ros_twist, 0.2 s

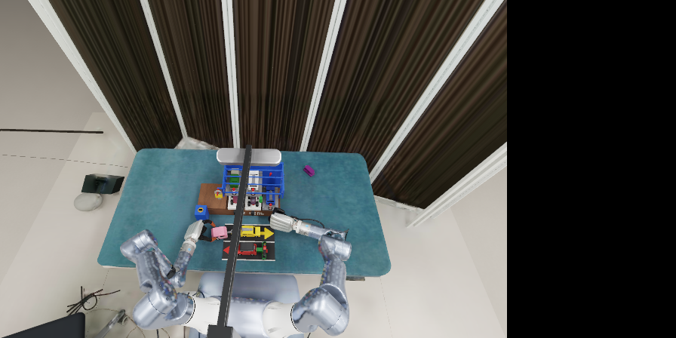R 466 -126 83, 61 6 -79, -10 99 0, 16, tips -19 99 102, -38 115 130, -34 77 77, -48 82 64, -65 80 58. L 364 177 57, 18 -79 -59, 98 21 0, 55, tips -4 91 126, 11 134 149, 13 82 72, 32 78 72, 49 80 66. Camera -93 -35 1273, 56 3 -82, 5 -100 0

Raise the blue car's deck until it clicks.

right_twist: {linear: {x: 0.000, y: 0.000, z: 0.052}, angular: {x: 0.00, y: 0.00, z: 0.00}}
right_gripper: {position: 0.003}
right_thumb: {thumb_x: 0.000, thumb_y: 0.000, thumb_z: 0.000}
right_index: {index_x: 0.000, index_y: 0.000, index_z: 0.000}
right_middle: {middle_x: 0.000, middle_y: 0.000, middle_z: 0.000}
right_ring: {ring_x: 0.000, ring_y: 0.000, ring_z: 0.000}
right_little: {little_x: 0.000, little_y: 0.000, little_z: 0.000}
left_twist: {linear: {x: 0.000, y: 0.000, z: 0.000}, angular: {x: 0.00, y: 0.00, z: 0.00}}
left_gripper: {position: 0.061}
left_thumb: {thumb_x: 0.000, thumb_y: 0.000, thumb_z: 0.000}
left_index: {index_x: 0.000, index_y: 0.000, index_z: 0.000}
left_middle: {middle_x: 0.000, middle_y: 0.000, middle_z: 0.000}
left_ring: {ring_x: 0.000, ring_y: 0.000, ring_z: 0.000}
left_little: {little_x: 0.000, little_y: 0.000, little_z: 0.000}
